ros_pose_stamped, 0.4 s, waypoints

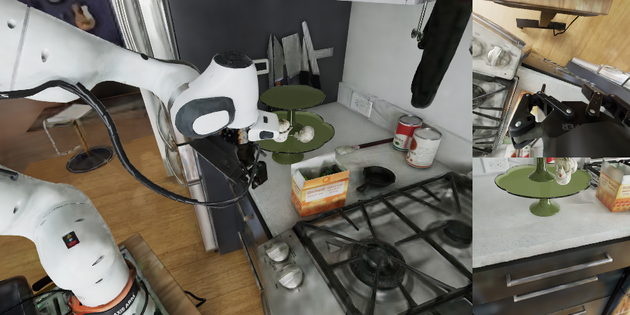R 394 -42 131, 12 20 -97, -1 98 20, 89. Camera 44 -484 584, 50 66 -56, 75 -66 -11
pose: {position: {x: 0.3940, y: -0.0422, z: 0.1305}, orientation: {x: 0.001, y: 0.993, z: 0.100, w: 0.062}}
gripper: {position: 0.0892}

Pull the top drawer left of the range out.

pose: {position: {x: 0.4010, y: -0.0079, z: 0.1103}, orientation: {x: -0.054, y: 0.996, z: 0.044, w: 0.060}}
gripper: {position: 0.0453}
